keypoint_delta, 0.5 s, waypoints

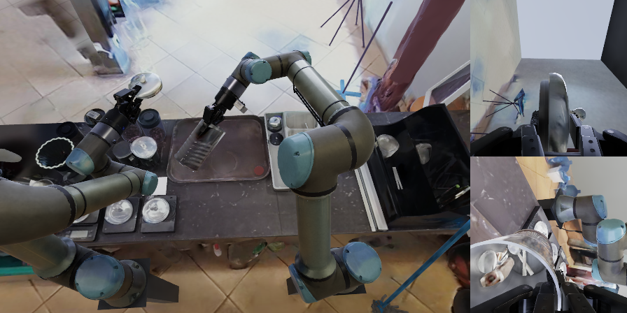R -115 816 585, -60 51 -62, -36 -86 -36, 5. L -324 683 643, 39 0 92, 0 -100 0, 37. Camera 1059, 0 87 50, 100 0 0

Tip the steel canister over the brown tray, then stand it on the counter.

R510555509478441479488445489 L500500500500537500500463500
